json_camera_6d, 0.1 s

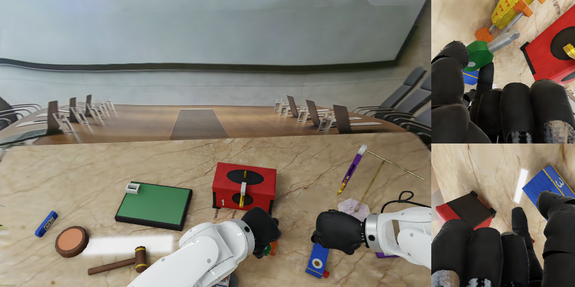R 299 240 783, 9 59 80, 89 31 -33, 25, tips 7 -129 187, 10 -163 188, -3 -130 114, 11 -124 105, 25 -126 96. L 122 258 734, 23 77 59, 52 -61 60, 22, tips -12 138 201, -13 161 187, -25 138 99, -4 131 97, 12 130 94. Camera 810, -2 -70 -71
{"right": {"position": [0.299, 0.240, 0.783], "rotation": [0.446, -0.746, 0.494, 0.890, 0.311, -0.333], "gripper": 0.025, "thumb": [0.007, -0.129, 0.187], "index": [0.010, -0.163, 0.188], "middle": [-0.003, -0.130, 0.114], "ring": [0.011, -0.124, 0.105], "little": [0.025, -0.126, 0.096]}, "left": {"position": [0.122, 0.258, 0.734], "rotation": [-0.824, -0.167, 0.542, 0.517, -0.613, 0.597], "gripper": 0.022, "thumb": [-0.012, 0.138, 0.201], "index": [-0.013, 0.161, 0.187], "middle": [-0.025, 0.138, 0.099], "ring": [-0.004, 0.131, 0.097], "little": [0.012, 0.130, 0.094]}}

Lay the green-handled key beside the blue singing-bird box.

{"right": {"position": [0.299, 0.240, 0.783], "rotation": [0.446, -0.746, 0.494, 0.890, 0.311, -0.333], "gripper": 0.028, "thumb": [0.008, -0.129, 0.187], "index": [0.010, -0.163, 0.188], "middle": [-0.003, -0.130, 0.114], "ring": [0.011, -0.124, 0.105], "little": [0.025, -0.126, 0.096]}, "left": {"position": [0.160, 0.307, 0.739], "rotation": [-0.815, -0.166, 0.555, 0.530, -0.601, 0.598], "gripper": 0.000, "thumb": [-0.012, 0.138, 0.201], "index": [-0.013, 0.161, 0.187], "middle": [-0.025, 0.138, 0.099], "ring": [-0.004, 0.131, 0.097], "little": [0.012, 0.130, 0.094]}}
